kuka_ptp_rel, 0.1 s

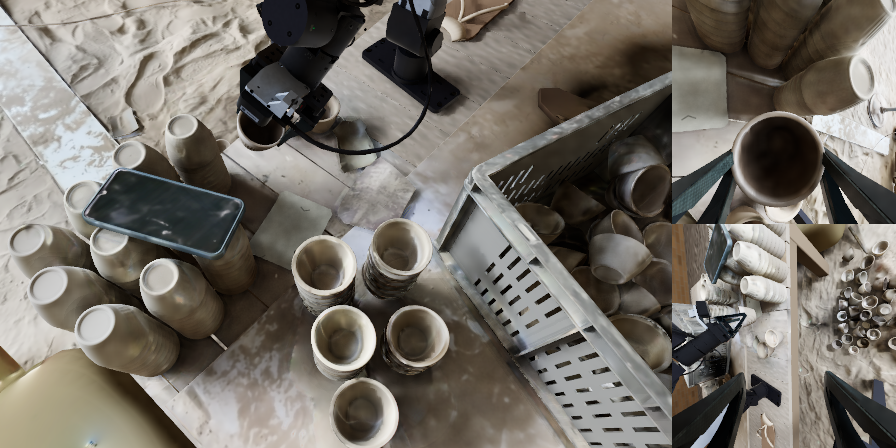R joints 4 85 89 -74 -38 9, 300 -87 250, 23 64 -74, 11 -77 -63, 69. L joints 10 72 47 -29 19 -21, 325 213 111, 59 -22 -78, 28 -85 45, 68. Camera 513 572 574, -30 -33 -89, -75 67 0

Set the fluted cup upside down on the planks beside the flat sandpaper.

R: PTP_REL {A1 0.99, A2 0.47, A3 -1.49, A4 3.06, A5 -2.39, A6 2.12}
R: GRIP(67.8)
L: PTP_REL {A1 0.87, A2 -1.16, A3 -0.99, A4 1.11, A5 2.28, A6 -1.68}
L: GRIP(64.9)
